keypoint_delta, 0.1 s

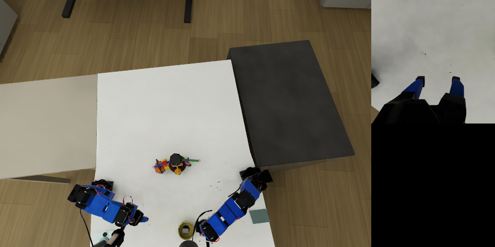R 68 832 -114, -2 100 -1, -99 -1 11, 16. L -186 801 -75, 3 100 -2, 86 -4 -51, 45. Camera 894, -1 94 33, 100 1 0

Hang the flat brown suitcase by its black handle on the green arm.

R497499500503501493495501503 L500500500504500498496500503
